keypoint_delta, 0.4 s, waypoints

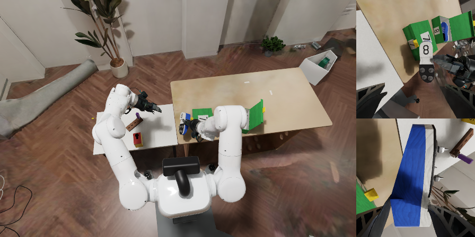R 35 1155 602, -46 66 59, -83 -56 -3, 50. L -160 1055 623, 72 70 -3, 64 -68 -35, 79. Camera 1316, -2 88 48, 100 2 0

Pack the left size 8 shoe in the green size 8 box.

R634490557512512469577570477 L499502499502499499495504502
